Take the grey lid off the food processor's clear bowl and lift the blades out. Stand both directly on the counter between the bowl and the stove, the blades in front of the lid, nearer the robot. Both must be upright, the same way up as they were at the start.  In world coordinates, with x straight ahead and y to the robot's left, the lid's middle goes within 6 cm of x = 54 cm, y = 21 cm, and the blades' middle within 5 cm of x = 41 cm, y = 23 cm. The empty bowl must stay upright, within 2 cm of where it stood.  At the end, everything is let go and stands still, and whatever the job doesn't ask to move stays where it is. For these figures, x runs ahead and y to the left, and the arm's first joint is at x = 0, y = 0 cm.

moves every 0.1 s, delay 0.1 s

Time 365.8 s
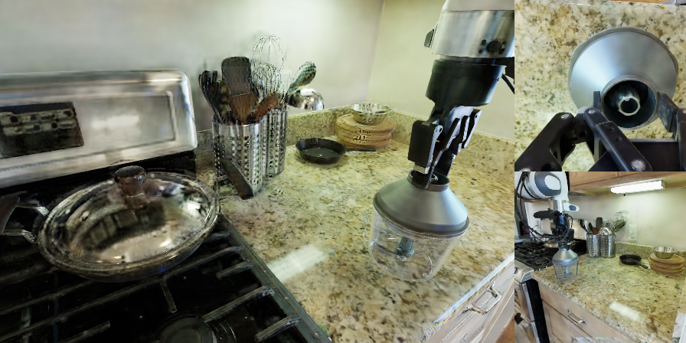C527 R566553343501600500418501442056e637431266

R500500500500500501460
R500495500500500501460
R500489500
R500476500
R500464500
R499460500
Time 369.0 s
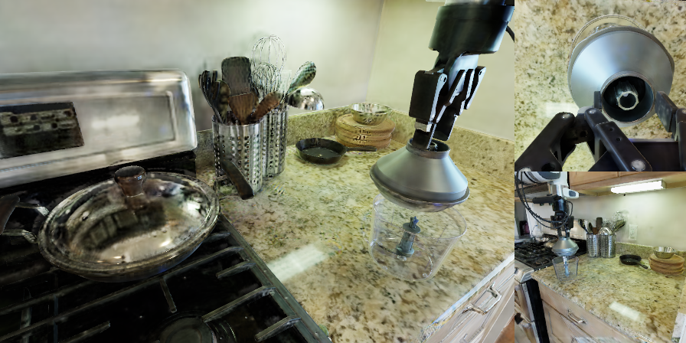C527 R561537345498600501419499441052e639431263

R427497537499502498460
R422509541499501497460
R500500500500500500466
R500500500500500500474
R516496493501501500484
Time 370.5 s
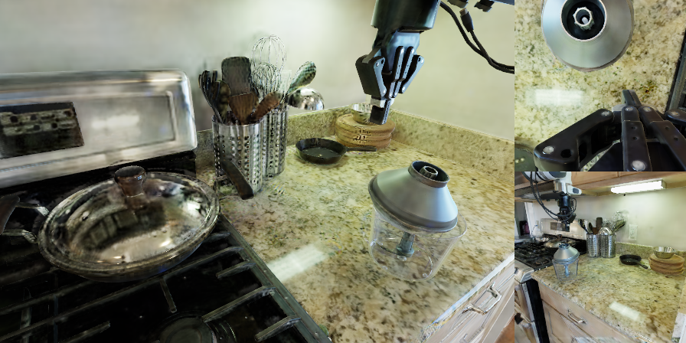C527 R545532352497600501419498441000e631431273

R498500501
hold
hold
hold
R504500498501500501540
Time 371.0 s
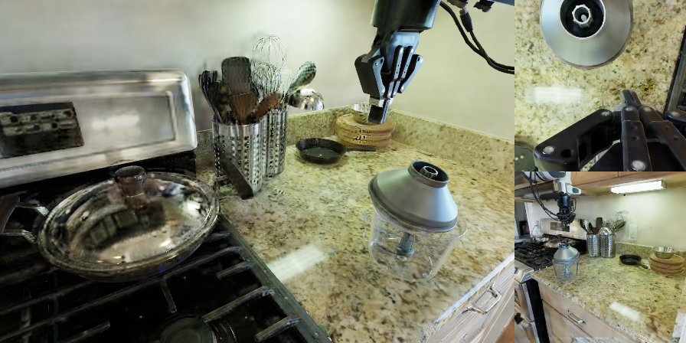C527 R545532352496600502419498441000e632431272

R508500496503500502540
R521501489505500504540
R534500483506500505540
R551502475507500506540
R563504470508501507540
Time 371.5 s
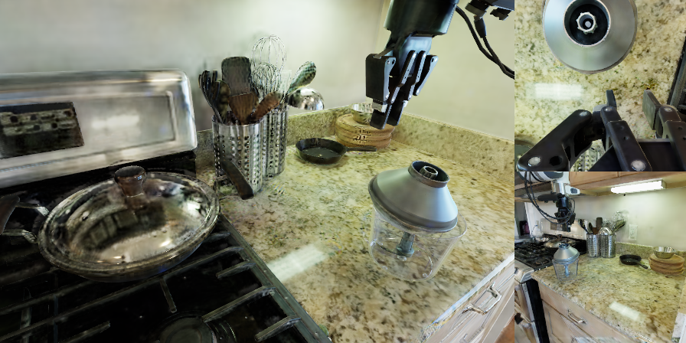C527 R549533350492600505419497441036e636431266

R562509471508501507540
R557515472508500507538
R539516480506500505528
R523517487504499504519
R509510493502499502509
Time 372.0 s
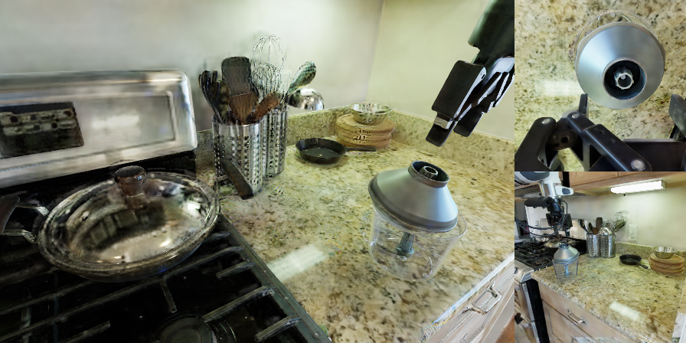C527 R568538342486598514419496442083e649433249

R502505497
R498501499
R496499500
R496499500
R496499500
R497499500
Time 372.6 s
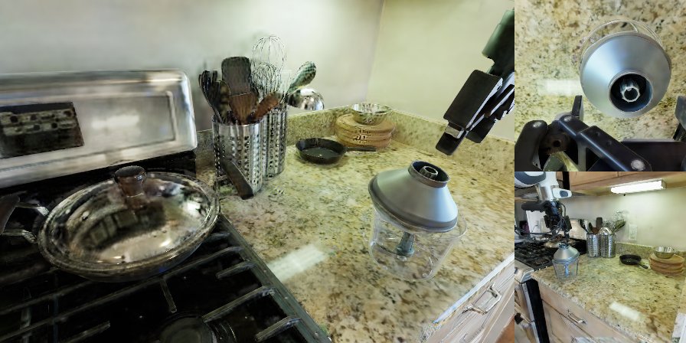C527 R570540341485598515419497442088e651434246

R497499500
R497499500
R497499500
R498500500
R498500501
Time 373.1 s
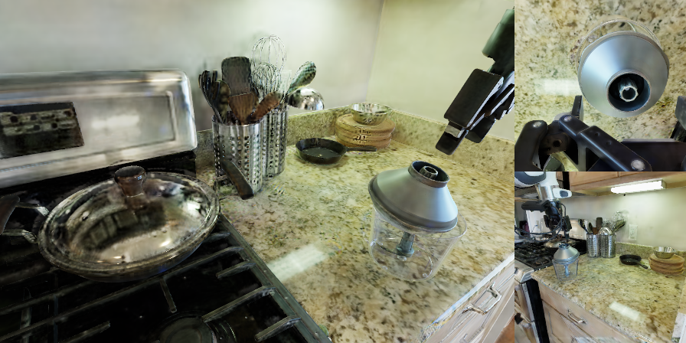C527 R570540341484598515419496441088e652434247

hold
hold
hold
hold
hold
hold
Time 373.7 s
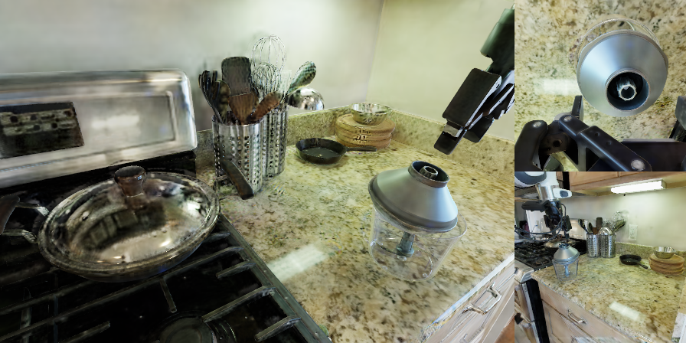C527 R569540341484598515420496441088e652434247

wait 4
R499502501
R497505502
R492515505
R488524508499501499500
R487530508499501499493
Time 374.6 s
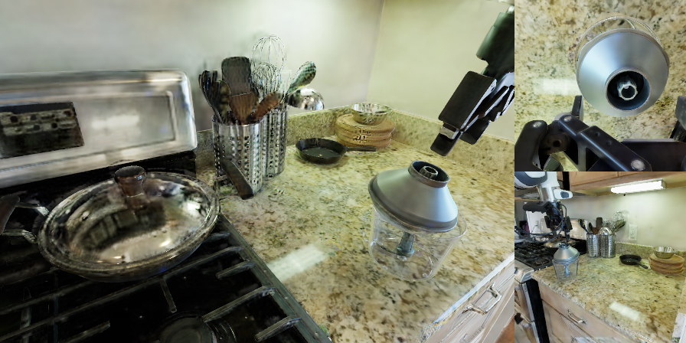C527 R568541342484598515420495441088e650433249

R487532507499501499493
R489526505499501499491
R492519503
R494510501
R495504500
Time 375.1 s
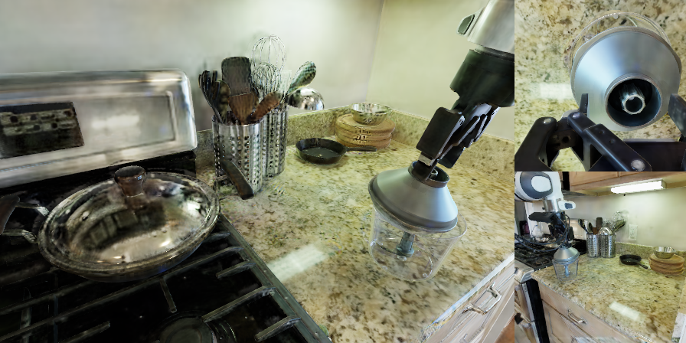C527 R566551344485598513419495441078e644431257

R496500500
R497499499
R497499499
R498500498
R498500499
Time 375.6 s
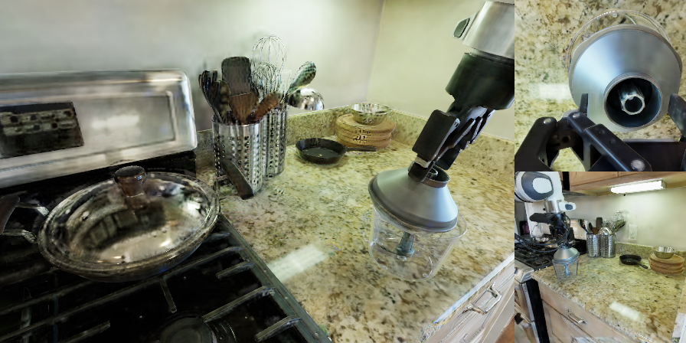C527 R565551344485598513419495441078e643431259

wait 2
R502500501
R503500501
R503500501
R503500501
R502500501
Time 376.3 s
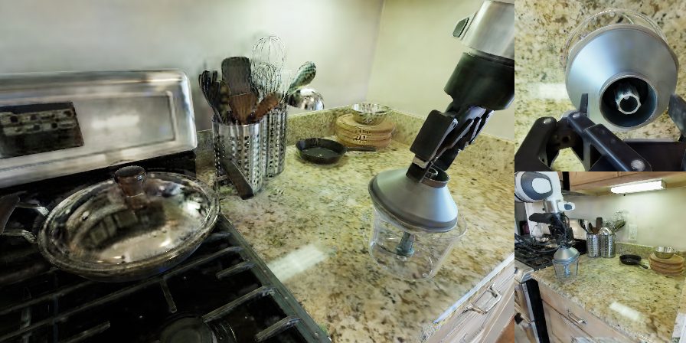C527 R564551344485598513419495442078e643431258

hold
hold
hold
R501500500501499500460
R501500500501499500460
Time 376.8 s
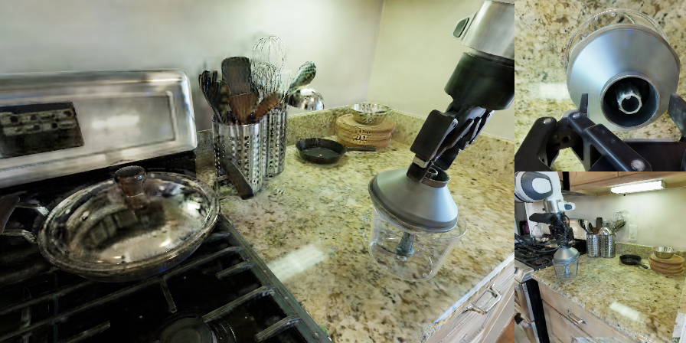C527 R564551344485598513419495442076e643431258

R501500500500500500460
R501500499500500500460
R501500499500500500460
R501500499500500500460
R501500499500500500460
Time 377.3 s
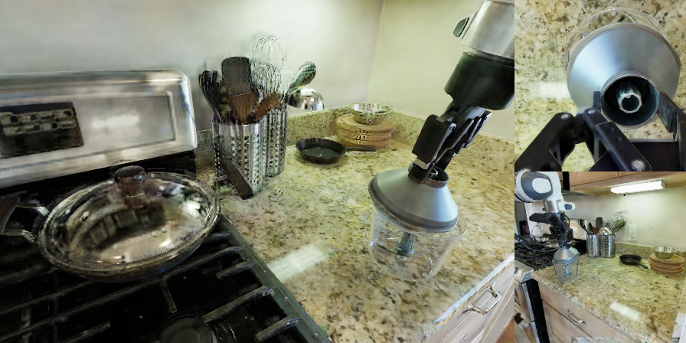C527 R564551344485598514419496442057e643431258

hold
R502497499
R502494498
R502486498498500498490
R502479498496500496490
R501468499493500492490
R498459502491500490490
R495461504490500489490
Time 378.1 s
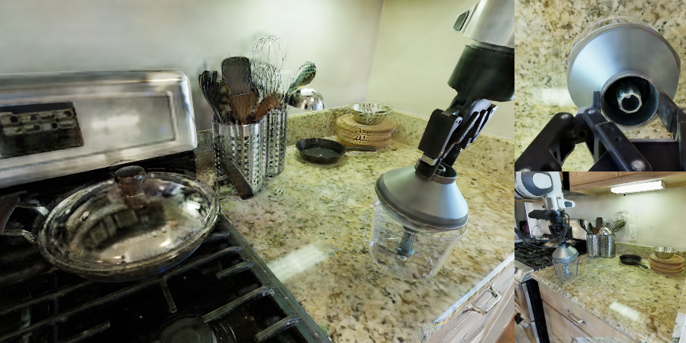C527 R566548343489599510419497441057e643431257

R494468505490501490490
R493480504492501492490
R493490504494501495490
R493495504496501497490
R494497503497501498490
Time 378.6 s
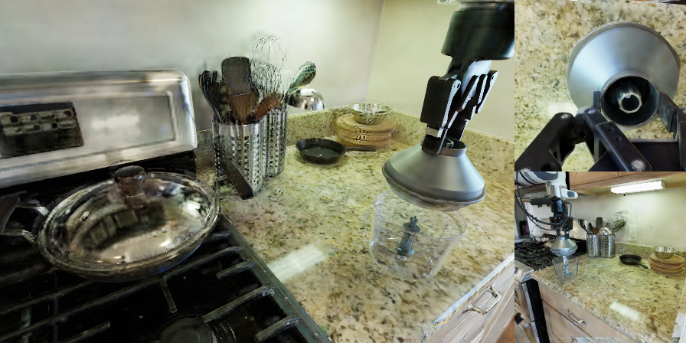C527 R566539343499600502419500441057e642431258

R495496503
R495494502
R495494502
R496496502
R498499501
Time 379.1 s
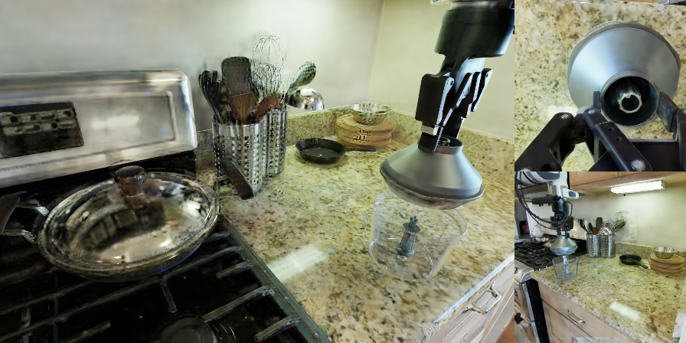C527 R565539344500600500419500442057e641431260

hold
hold
hold
hold
hold
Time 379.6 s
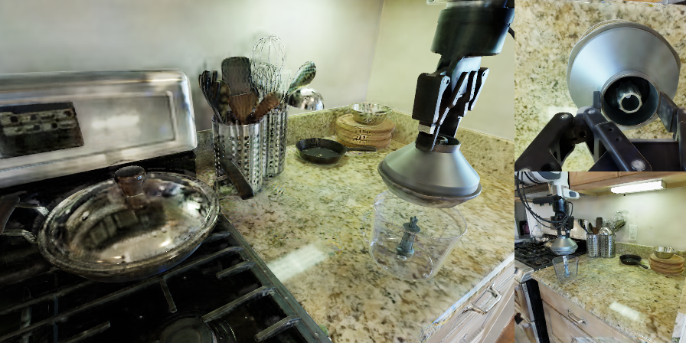C527 R564539344500600500419500442057e640431262

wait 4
R498499501
R494499503
R484498508
R474497513
R461498520
R451500525
R442504530
R435507534
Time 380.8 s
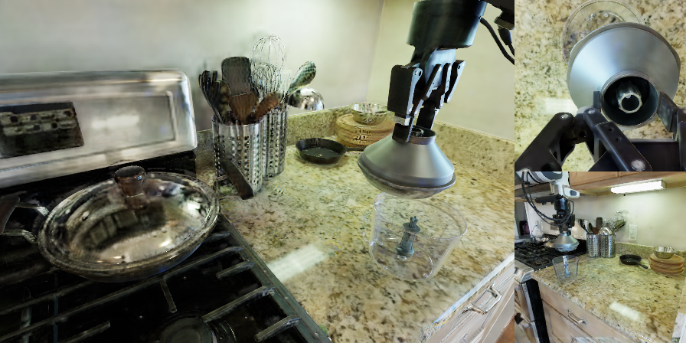C527 R555537348500600502419501442057e635431267

R433518535
R434528534
R444545528
R452558523
R464567517
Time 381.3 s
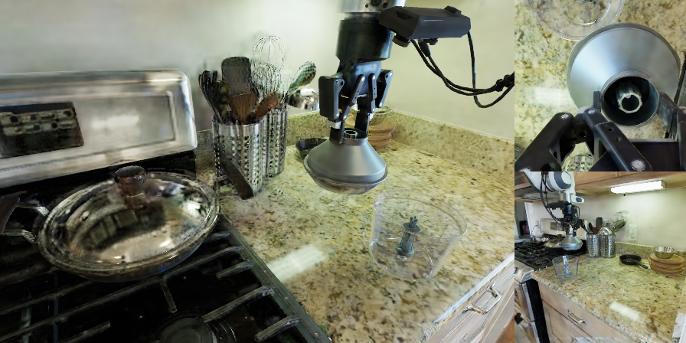C527 R536543358501600501419501442057e622435285

R472570512
R480563507
R486555505
R489542504
R491533503
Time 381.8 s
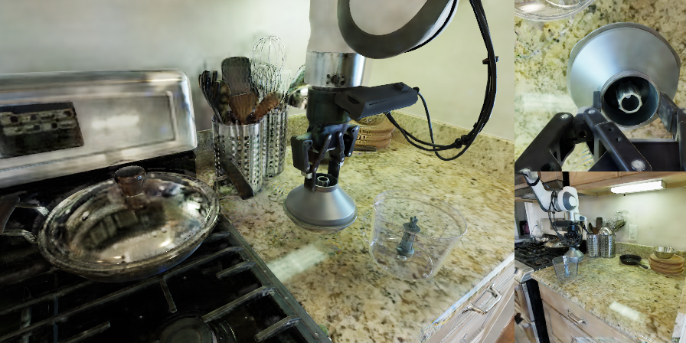C527 R529567361501600499419500442057e612443298

R493523503
R494517503
R494511502
R495507502
R495505502
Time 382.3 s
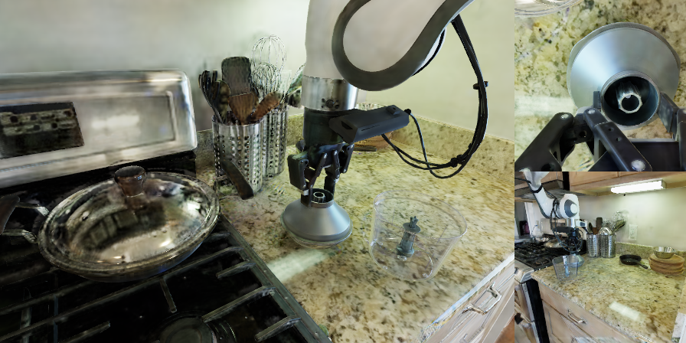C527 R528574361501600498419500442057e609445302

R495504502
R495504502
R495504502
R496504501
R497503501
R499502501
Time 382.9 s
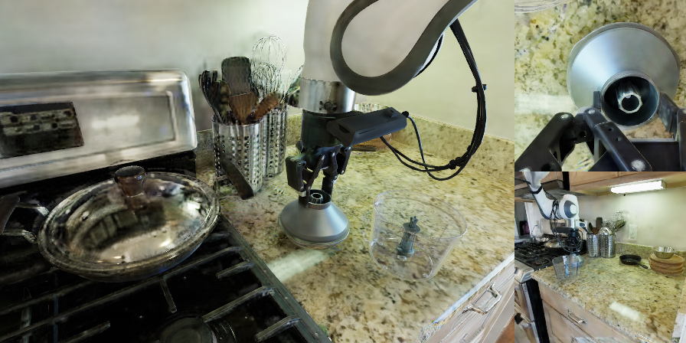C527 R527574361500600500419500442057e608446302

hold
hold
hold
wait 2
R500500500500500500525
R500500500500500500525
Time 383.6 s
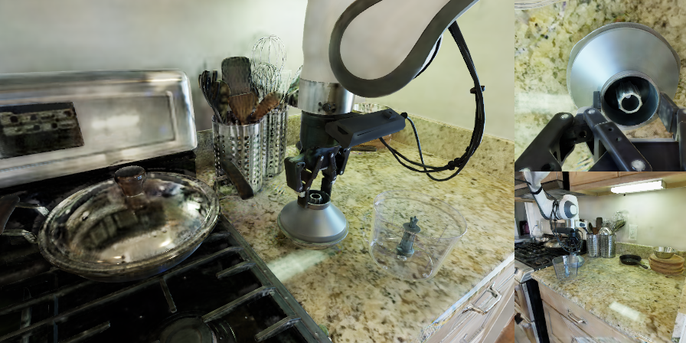C527 R527575361500600500419500442057e608446302

R500500500500500500525
R500500499500500500518
R501495499500500500508
R501490499
R503474497
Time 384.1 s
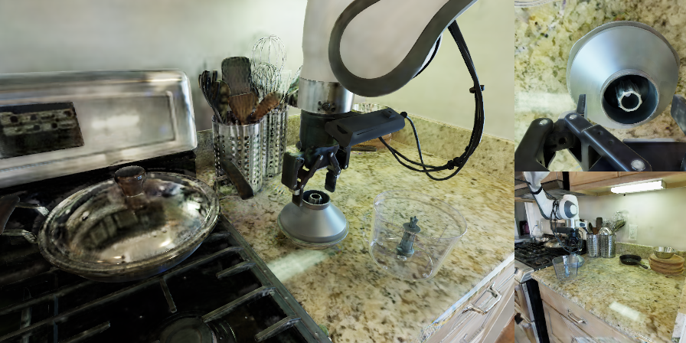C527 R527574362500600500419500442082e608446301

R507459495
R524445486499500499494
R540437476498500499494
R560446464498500500483
R576460454497499500488
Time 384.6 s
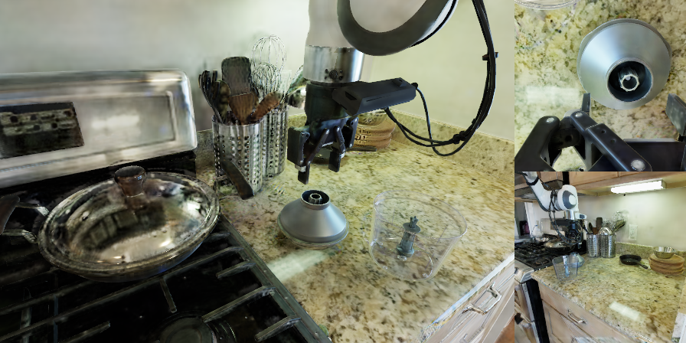C527 R530561362500600502418501442073e614441295

R587481447497499500477
R591497445498499500488
R581512450498499500481
R569521458499499501491
R547523470500499502493
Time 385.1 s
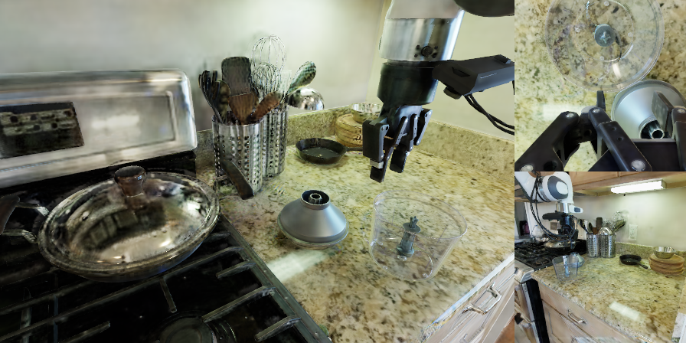C527 R555555350502600501418502442046e628432277

R530521479
R517514487
R510507492
R507502494
R506500495
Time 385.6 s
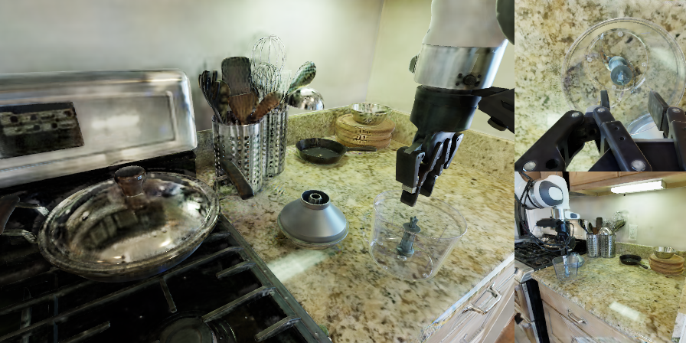C527 R564562345502600502419503442043e632431273

R506500495
R506500495
R506500496
R505499497
R503499498
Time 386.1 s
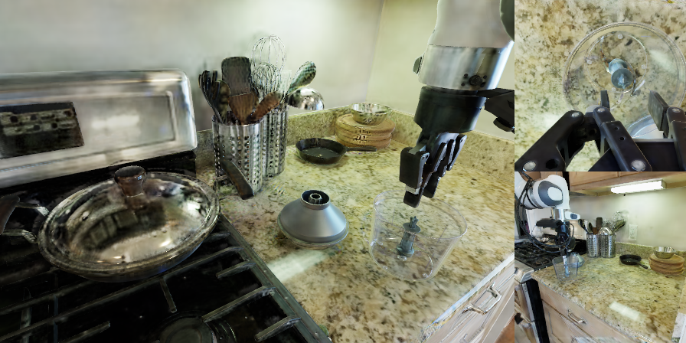C527 R565562344501600501419501442043e633431272

R500499498
hold
R498501499
hold
hold
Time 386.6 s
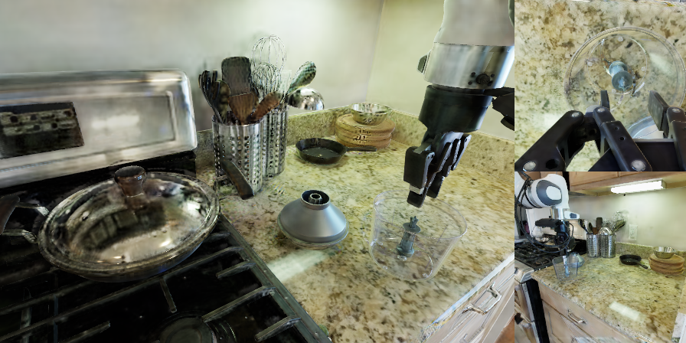C527 R566561343500600501419500441043e633431270

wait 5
R499507501
R498513501
R499525501
R499535501
R500533501
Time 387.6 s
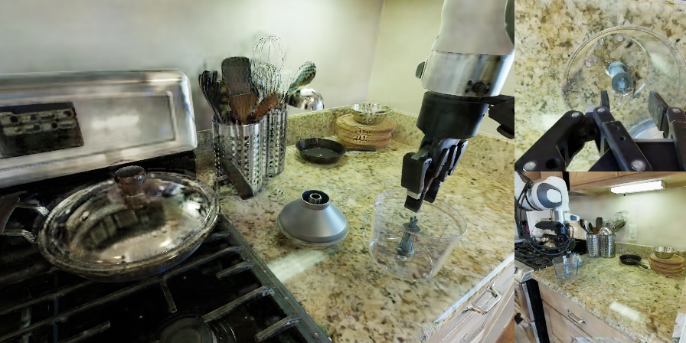C527 R565565344499600501419500441043e632431272

R500528502
R500517503
R500508503
R500502503
R500499503
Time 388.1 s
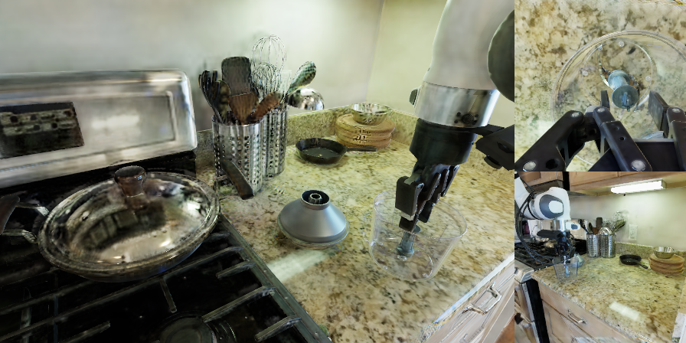C527 R565573343499600499419499442043e628432278

R500499503
R500499503
R500499502
hold
hold
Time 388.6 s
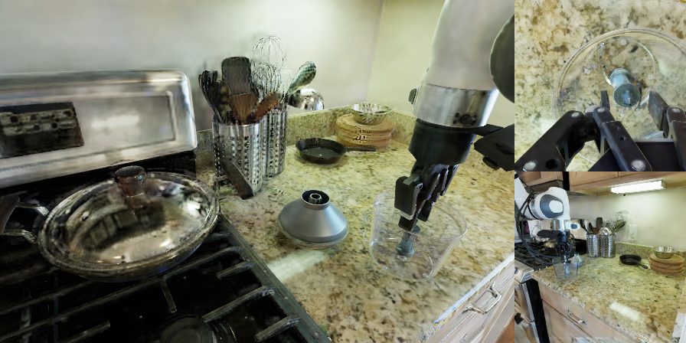C527 R565573344500600501419501442043e628432279

hold
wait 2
R501501500499501500460
R500501500499501500460
R500501500499500500460
R500501499499500500471
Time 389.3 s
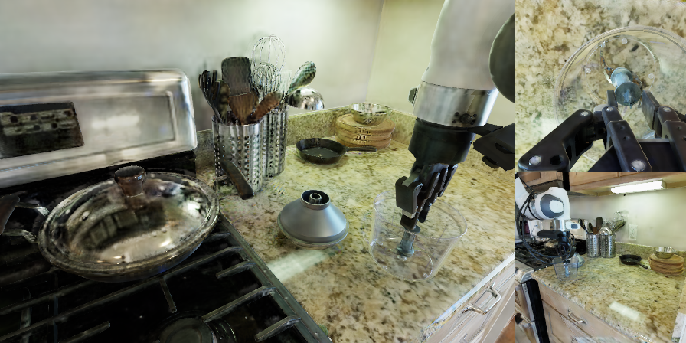C527 R565573344500600501419501442025e628432279

R500500499499500500481
R500500499499500500487
R500500499499500500488
R500500499499500500488
R501496498
R501492497
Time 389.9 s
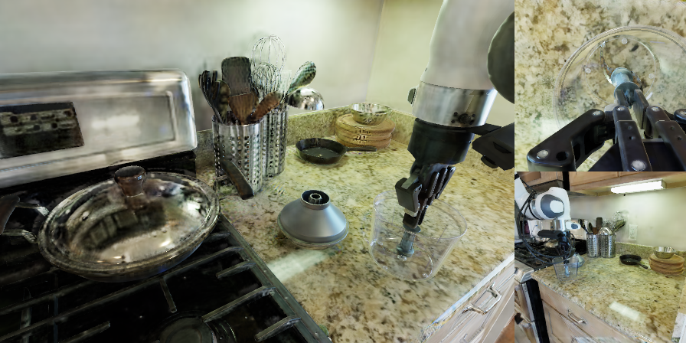C527 R565573344500600501419501442013e628432279

R502487497
R502482497
R501476498
R501471498
R501458498
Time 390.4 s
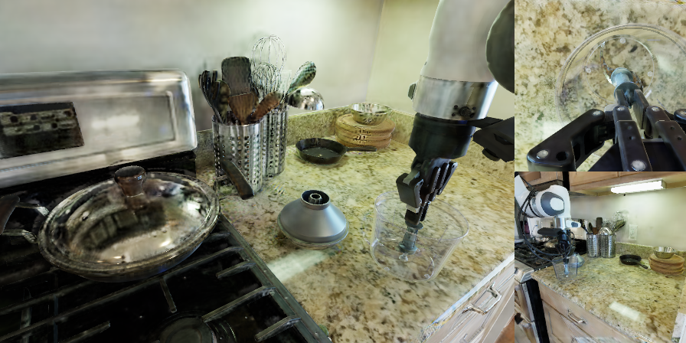C527 R565570344501600499418501443013e629432277

R501447497
R501440497
R501436496
R501448495
R501460494
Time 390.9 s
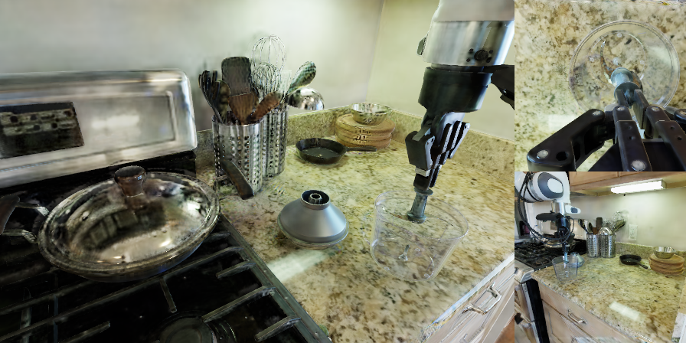C527 R566553345502600500418501443013e635431268

R500477494
R500489494
R499496495
R499498495
R498498495
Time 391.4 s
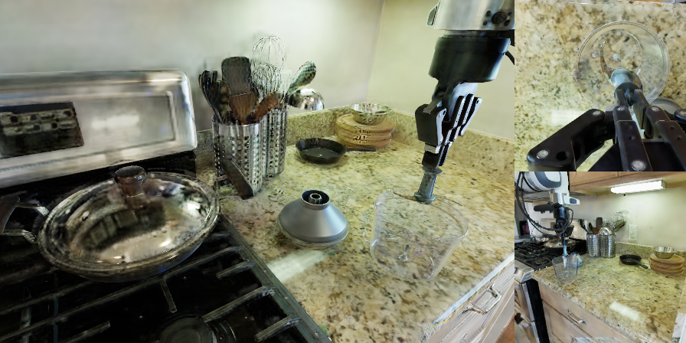C527 R566546345502600501418502443013e638431263

R498498495
R498498496
R499498496
R500498497
R501499498
